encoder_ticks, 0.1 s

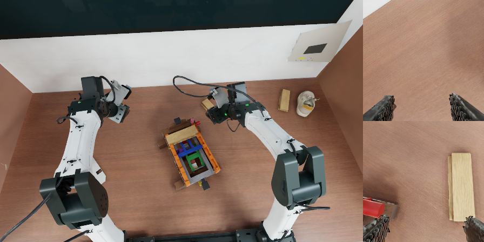R joints 10 112 86 -27 -15 -17, 495 -126 145, 52 34 -78, 52 -85 -2, 64. L joints 5 112 100 -47 14 35, 494 258 205, 53 -19 -83, -52 -84 -14, 49. Camera 57 43 865, 48 -3 -88, -7 -100 -1
2156,3327,3026,1737,1878,1858,64,2108,3323,3185,1511,2202,2449,49

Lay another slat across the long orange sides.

2134,3439,3184,1656,1884,1825,64,2154,3370,3185,1555,2221,2422,49
